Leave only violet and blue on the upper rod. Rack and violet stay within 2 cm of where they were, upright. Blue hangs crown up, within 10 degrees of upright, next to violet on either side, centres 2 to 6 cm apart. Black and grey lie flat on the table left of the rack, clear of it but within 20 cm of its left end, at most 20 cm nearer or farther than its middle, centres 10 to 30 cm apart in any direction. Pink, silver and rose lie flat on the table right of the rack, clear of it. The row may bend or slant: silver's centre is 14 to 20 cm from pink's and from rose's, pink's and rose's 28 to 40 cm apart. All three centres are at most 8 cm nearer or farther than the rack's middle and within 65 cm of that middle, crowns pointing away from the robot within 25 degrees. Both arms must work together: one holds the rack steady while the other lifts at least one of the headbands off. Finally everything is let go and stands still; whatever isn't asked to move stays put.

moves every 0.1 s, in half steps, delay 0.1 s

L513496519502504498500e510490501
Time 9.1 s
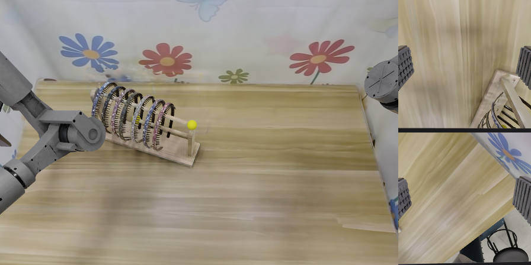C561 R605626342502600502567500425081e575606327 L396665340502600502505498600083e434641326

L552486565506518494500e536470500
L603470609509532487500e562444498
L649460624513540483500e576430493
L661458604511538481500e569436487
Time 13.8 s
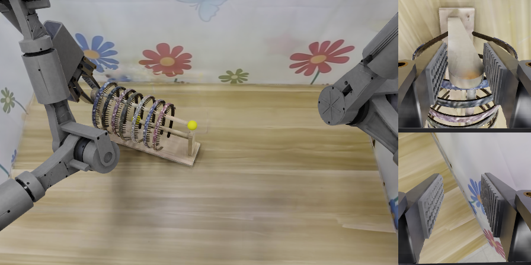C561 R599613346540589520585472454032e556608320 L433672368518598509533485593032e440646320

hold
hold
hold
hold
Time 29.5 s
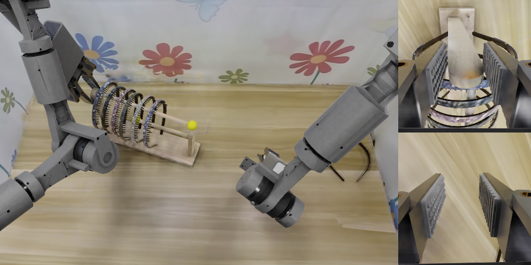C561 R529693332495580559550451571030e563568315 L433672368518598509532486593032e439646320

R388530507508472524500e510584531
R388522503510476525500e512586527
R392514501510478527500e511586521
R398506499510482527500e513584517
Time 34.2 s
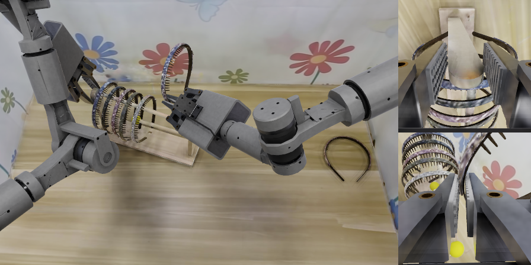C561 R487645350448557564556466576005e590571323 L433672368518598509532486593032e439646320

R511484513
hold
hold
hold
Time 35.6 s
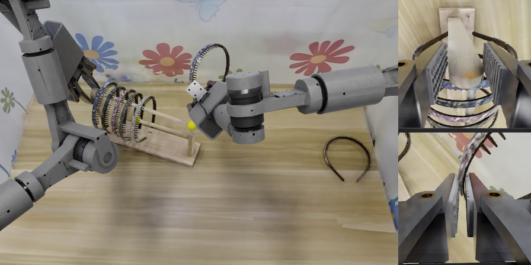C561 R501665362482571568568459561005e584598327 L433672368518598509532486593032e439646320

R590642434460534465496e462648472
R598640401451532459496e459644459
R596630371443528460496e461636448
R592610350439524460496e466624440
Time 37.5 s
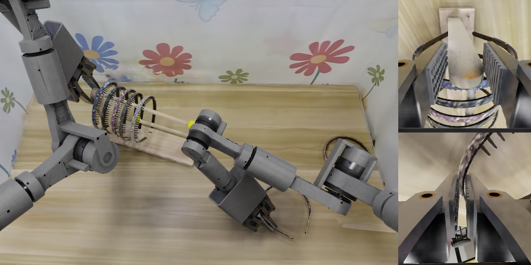C561 R544711297555580477567474570005e567657301 L433672368518598509532486593032e439646320

R500518498e507492510
R500516498e507490514
R502508504500500500520
R502502502500500500520
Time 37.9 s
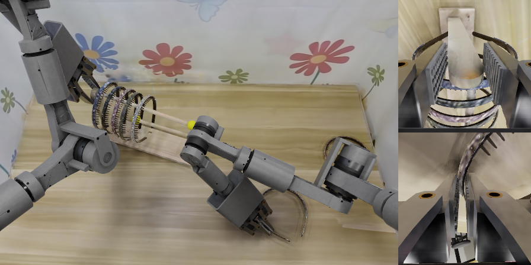C561 R543715296555581477566475571006e567657301 L433672368518598509532486593032e439646320

R500500500500500500518
R500500500500500500507
hold
hold
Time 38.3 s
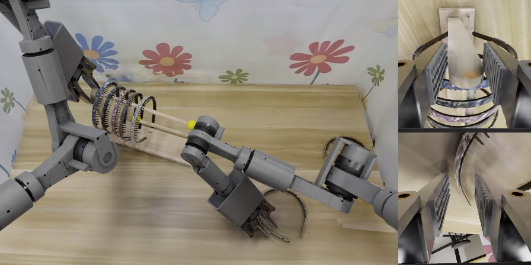C561 R544715297555580477566475571022e567656302 L433672368518598509532486593032e439646320

hold
R500454500500500500510
R500408500500500500510
R488432503509494513509
R478470501518490525500e523490519
R478482499520490527500e529490520
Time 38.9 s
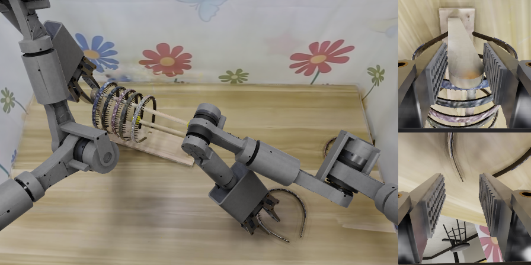C561 R541702296548586484566477571030e568654304 L433672368518598509532486593032e439646320

R480480503520490527500
R478482499518490529500
R478482497518490527500
R478482497520490527500e523484519
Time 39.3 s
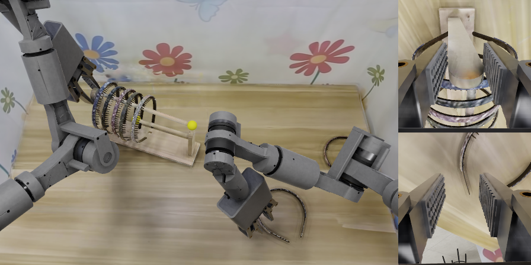C561 R536698296530595500565479573030e573653307 L433672368518598509532486593032e439646320

R478482497520490529500e528478524
R482478503520488527500
R480480501520490527500
R488488499511494515500
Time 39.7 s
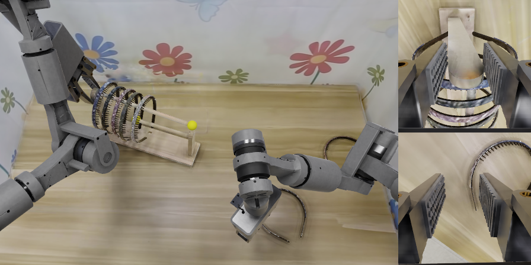C561 R532694296512598513564482575030e577651309 L433672368518598509532486593032e439646320

R498498498e507488510
Re505488510
hold
hold
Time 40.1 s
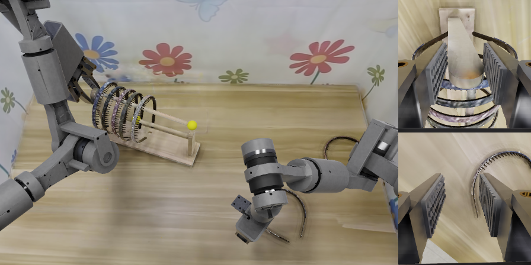C561 R531694296507598517563483575030e578650310 L433672368518598509532486593032e439646320

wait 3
R494500504502502502500e500496502
R481506517508504505500e498490506
R464512532517508509500e497480512
R447516550525510512500e493470516
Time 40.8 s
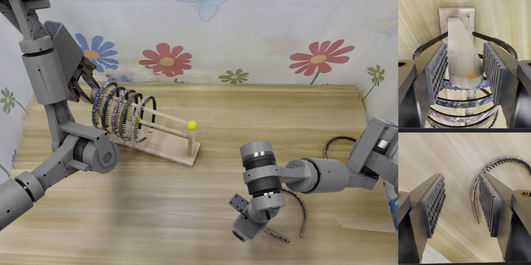C561 R526695299504597522567481572030e578647312 L433672368518598509532486593032e439646320

R432516569533508518500e491462521
R421514583540506523500e494454524
R414506594544502527500e492446527
R408494600546496531500e492440527
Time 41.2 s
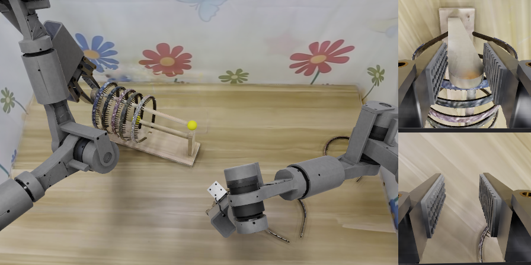C561 R509698316489587548575475562030e576638316 L433672368518598509532486593032e439646320

R402482601548488533500e492436525
R402472595546480533500e490432525
R403466579544472531500e489428523
R410464562540464525500e489428519
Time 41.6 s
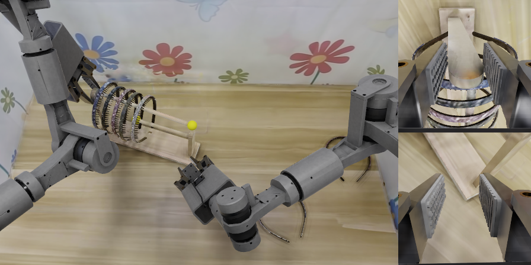C561 R487693335461560570573474563030e575625321 L433672368518598509532486593032e439646320

R418468539535458520500e491430515
R433474524529458512500e491434511
R447486510524458504500e491438509
R462494503520462501500e492446507
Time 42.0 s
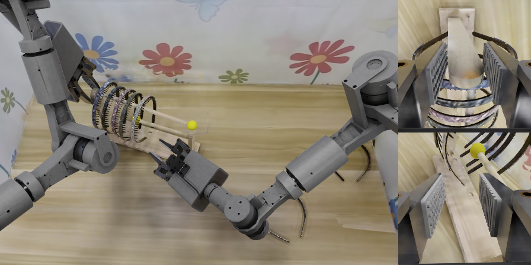C561 R471687340433539564554466577030e573612324 L433672368518598509532486593032e439646320

R478502497514468497500e494456504
R490504497508476497500e496466502
R496502500506488498500e498480500
Re498494500
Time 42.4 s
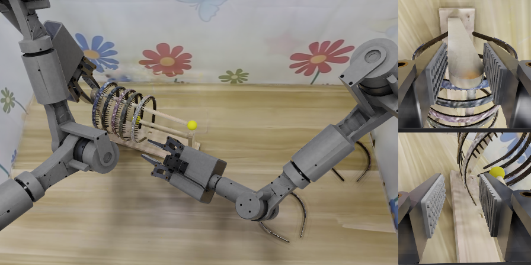C561 R468688340424536554539460583030e572604324 L433672368518598509532486593032e439646320

hold
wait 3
R492506507500500500496
R483510513
R481510517
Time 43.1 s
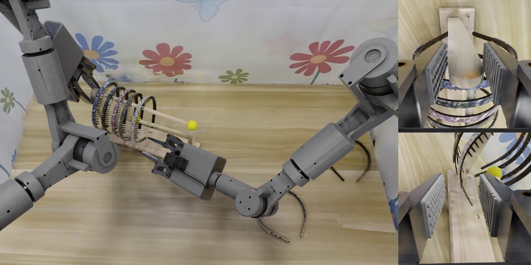C561 R467689342424536554540459582027e572605324 L433672368518598509532486593032e439646320

R479510515
R487506511e508518501
R487506511e510522501
R483512513
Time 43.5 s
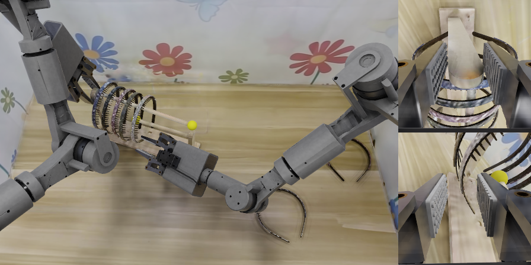C561 R462691344423536553539460583026e570607324 L433672368518598509532486593032e439646320

R481512517
R481510517
R487506509
R494502502500500500475e508514499
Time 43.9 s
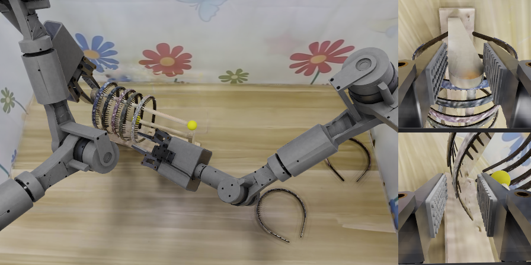C561 R460692348424535554540459582026e570610323 L433672368518598509532486593032e439646320

R498502500500500500475e510512501
R502502502500500500484
hold
hold
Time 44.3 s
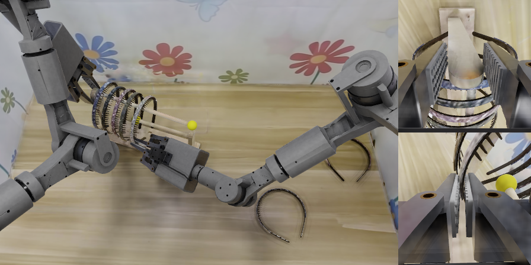C561 R459693347423536554539459583004e571611323 L433672368518598509532486593032e439646320

hold
R508488497
R516476495
R518464495
R518456497
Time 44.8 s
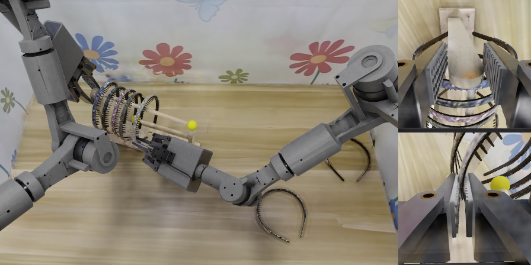C561 R461688346423536553539459583004e572606324 L433672368518598509532486593032e439646320

R514440499
R508428499e518442505
R504406494e514422501
R505392488
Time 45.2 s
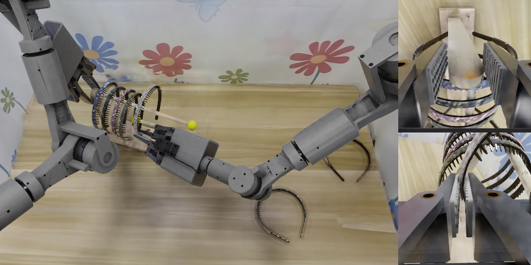C561 R464674345424536553539460583004e575593325 L433672368518598509532486593032e439646320

R503384490
R502384498
R515420513489504493497
R530454524479510483497
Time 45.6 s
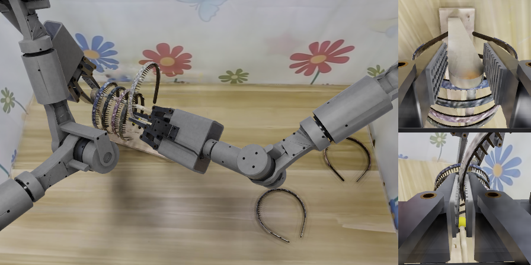C561 R465655343424538553538461584004e577574322 L433672368518598509532486593032e439646320

R532462532477514479497e498366440
R530462532477514479497e487368425
R530458532477512479497
R530466528479510479497
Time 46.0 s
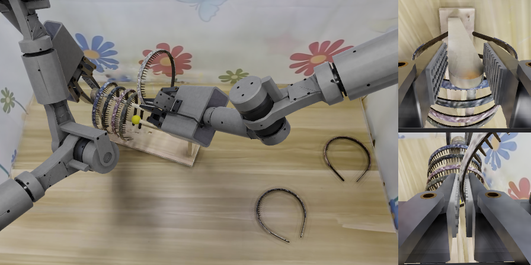C561 R473649349438563548541473587004e577548310 L433672368518598509532486593032e439646320

R514468525489508489497
R518472523485510489497e520494501
R528472524477512481497e548524535
R532468530471514480497
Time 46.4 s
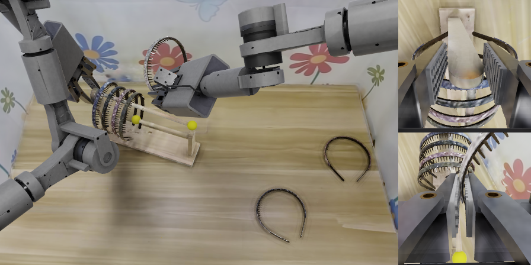C561 R477644352449573544542477588004e576540303 L433672368518598509532486593032e439646320

R530470526471514482497
R517482517483510491497
R500494506
hold
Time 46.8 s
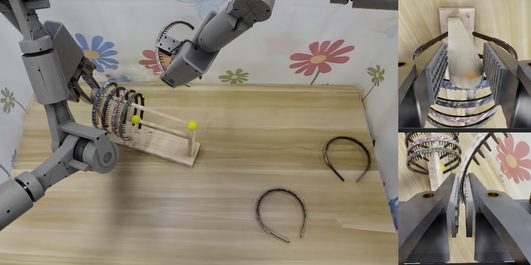C561 R483639358460584536548485587004e581546309 L433672368518598509532486593032e439646320

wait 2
R519524509494506496497e501510508
R568586528479524487497e500542528
R633660537460548477497e499582552
R682714520446562468497e500616564
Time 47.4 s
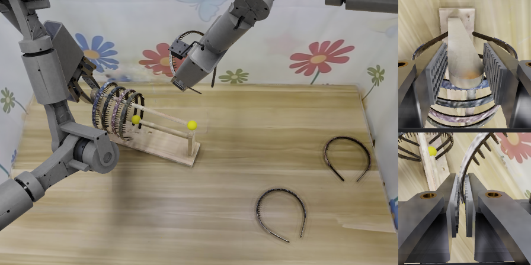C561 R497657362474592528562494578004e581555314 L433672368518598509532486593032e439646320

R707732484439568460497e502638564
R707720446439566458497e504648554
R681682420445558462497e506640538
R639632417456546467497e508614524
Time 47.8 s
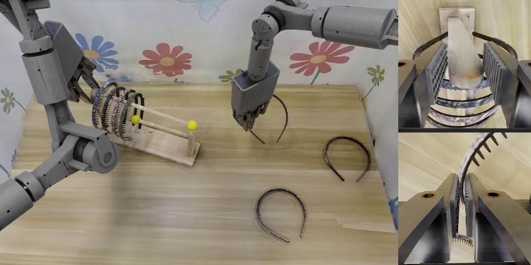C561 R540701353508599489591497541004e581579324 L433672368518598509532486593032e439646320

R582576442473526480497e505574512
R528530476491510493497e504528504
R504506496
hold
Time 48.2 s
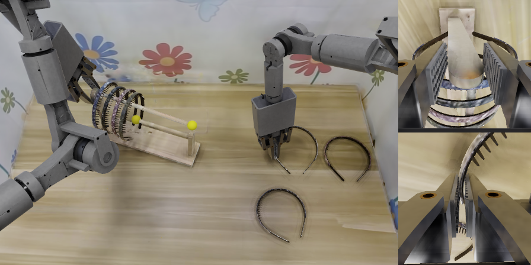C561 R550711345515596476595492531004e582591327 L433672368518598509532486593032e439646320

hold
hold
R500512500
R500524500
R502528500
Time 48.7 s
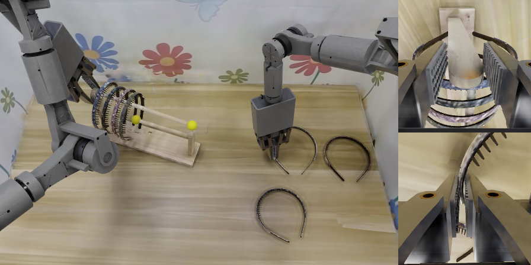C561 R550712345515596477595493530004e582592327 L433672368518598509532486593032e439646320

R500522500
R500518500
R500512498500500500521
R500504498500500500521
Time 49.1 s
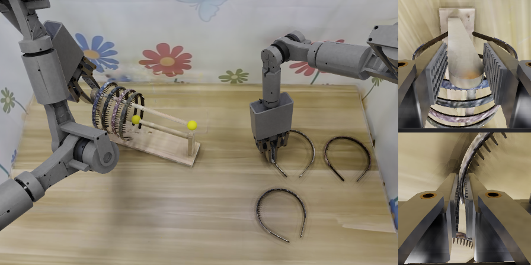C561 R550716345515596476595493530005e581596327 L433672368518598509532486593032e439646320

R500500500500500500519
R500500500500500500507
hold
hold
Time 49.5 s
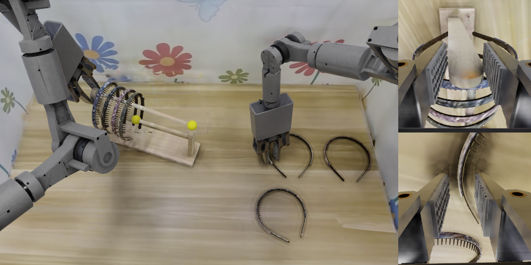C561 R550716345515596476595493530022e582593327 L433672368518598509532486593032e439646320

hold
R500454500500500500510
R500408500500500500510
R495426492514494503509
R493462478526488504500
R496472466528484504500
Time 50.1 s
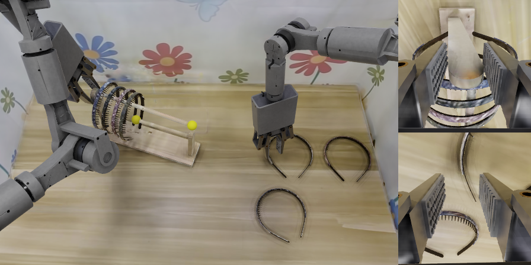C561 R549704343514598486594491534030e585579325 L433672368518598509532486593032e439646320

R494472468530484504500
R494472468532484502500
R492474468532484504500
R494474466530484504500
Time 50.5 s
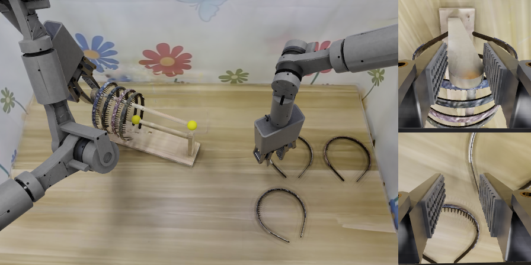C561 R546699337510599511591486540030e582561318 L433672368518598509532486593032e439646320

R494472466530484502500
R492474468530484502500
R494474468530482502500
R494474468530482502500
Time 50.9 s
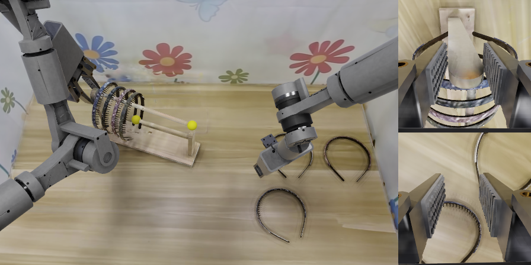C561 R545694331506595531588480544030e569549308 L433672368518598509532486593032e439646320

R492474466532482500500
R492476466532482500500
R488478465530482502500e449530487
R492488474516488501500e485524509
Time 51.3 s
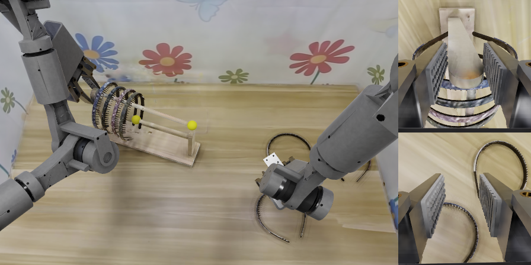C561 R543688325499582557582468547030e549546294 L433672368518598509532486593032e439646320

R497502484
hold
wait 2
L500500500500500500514
L500500500500500500511
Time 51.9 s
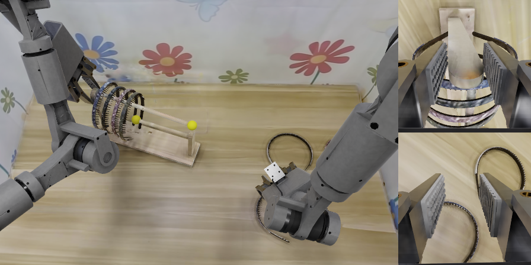C561 R543688322498582557581468549030e548548295 L433672368518598509532486593033e439646320

L500500500500500500508
hold
hold
hold
L492458497
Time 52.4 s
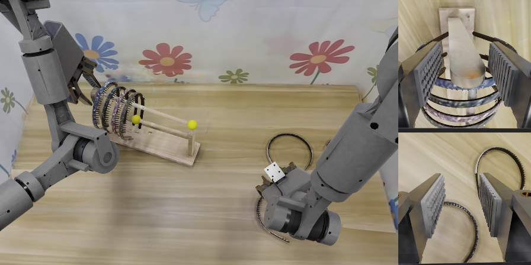C561 R543688322498582557581468549030e548548295 L433672368518598509532486593042e439645321

L486418493
L502428504512508505490
L523460509521516509490
L530474506523518511493
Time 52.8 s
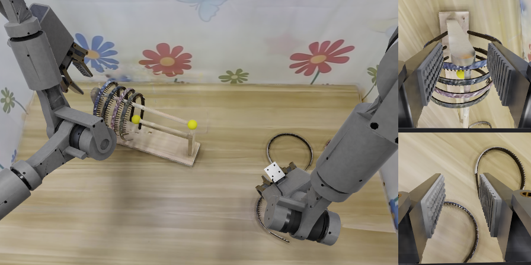C561 R543688322498582557581468549030e548548295 L433659368515598515538480591029e440639324

L530474506523516511500
L530474506523516511500
L531472508523518511500e499514490
L528472506523518513500e493516492
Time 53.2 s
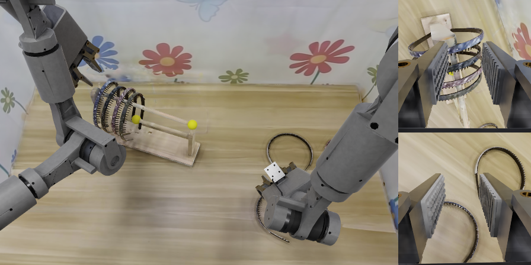C561 R543688322498582557581468549030e548548295 L439654370511595528549470582030e443641321

L524474506523516513500
L516486503513510507500
L506498500
hold
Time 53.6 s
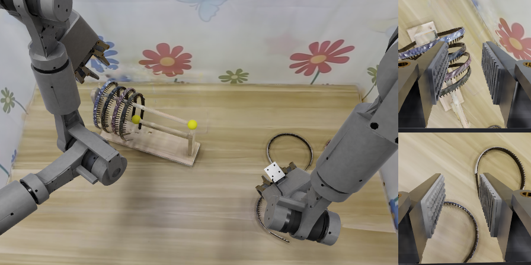C561 R543688322498582557581468549030e548548295 L443650371508592538558464573030e443643319

hold
L500498502502502500500e498500500
L502494502504508506500e496502500
L504490504509516511500e494504500
L506484506513524517500e490504503
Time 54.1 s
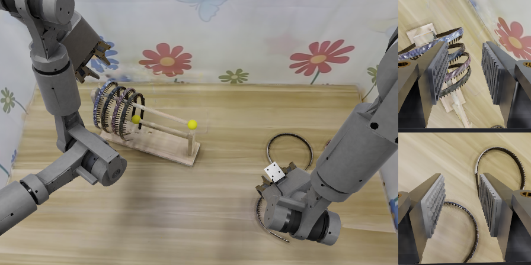C561 R543688322498582557581468549030e548548295 L444649371507591541564465568030e443643319

L508482505514530525500e486506503
L512480505516536531500e482506505
L516480503518542535500e480508503
L520482499519548541500e478510503
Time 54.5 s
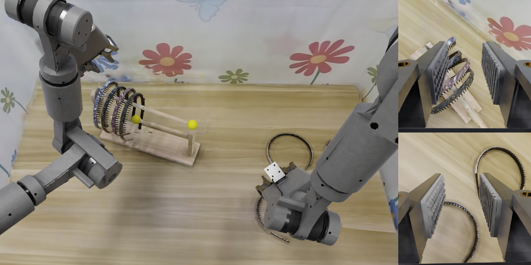C561 R543688322498582557581468549030e548548295 L446645372500586550586475544030e440644320

L528488494517552549500e478512501
L531496490516556553500e476512502
L535504484514560557500e476514500
L537514478512562563500e474514500
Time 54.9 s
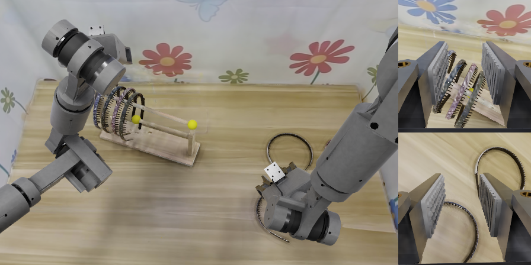C561 R543688322498582557581468549030e548548295 L452644370493579561600504507030e436646320

L540528471508562568500e474514500
L538540467505562570500e476516498
L534552462503562570500e476516496
L527564458499560572500e476518496
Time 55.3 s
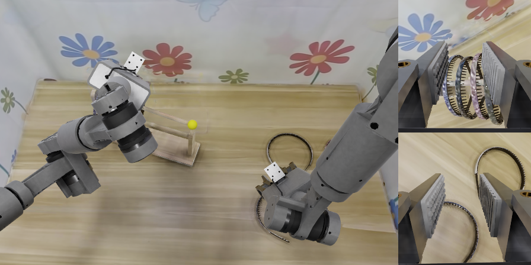C561 R543688322498582557581468549030e548548295 L461651364486569571573556460030e430650320

L519572455497560574500e476516496
L511578451493558573500e478516493
L503582452491552571500e480518493
L495582452490548567500e482516493
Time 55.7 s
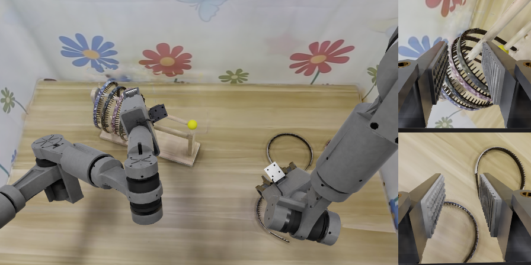C561 R543688322498582557581468549030e548548295 L464666354481563575512577438030e425653319

L487582453490546563500e480516493
L479576455490540559500e482516493
L477568459489534553500e486514493
L478558465489530545500e488512495
